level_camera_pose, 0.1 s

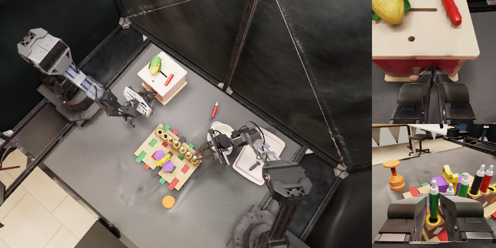R 33 1009 172, -91 25 -34, -35 0 94, 13. L -145 1042 449, 53 65 55, 73 -1 -69, 0. Camera 1107, -1 96 29, 100 1 0
R508752293409525466465500594013 L464760362553565555573499431000

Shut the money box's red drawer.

R508752293409525466465500594000 L465760362553564555572500431000
